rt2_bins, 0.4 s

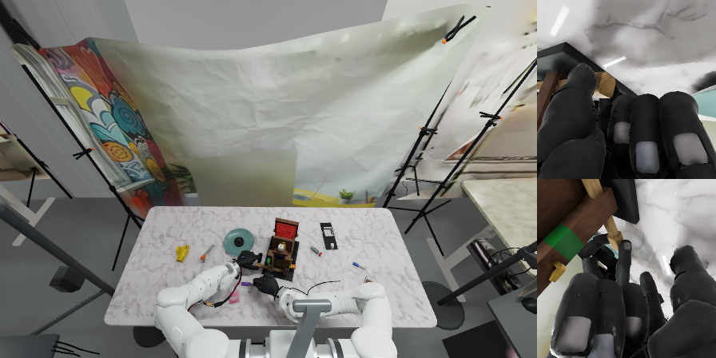R 369 88 68, 16 41 -90, -68 -61 -40, 32, tips 15 -133 210, 29 -160 196, 12 -122 113, 25 -126 115, 25 -115 98. L 476 107 38, -20 -68 -70, 96 -27 -1, 17, tips -9 152 188, 1 166 190, -9 130 109, -4 127 98, 8 126 85. Camera -88 66 1320, 69 -1 -73, -1 -100 1

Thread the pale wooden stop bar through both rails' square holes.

0 128 128 128 128 128 128 168 128 128 128 128 128 128 128 128 128 128 128 128 128 128 128 127 124 128 128 128 128 255 128 128 128 128 128 128 128 128 128 128 128 128 128 128 128
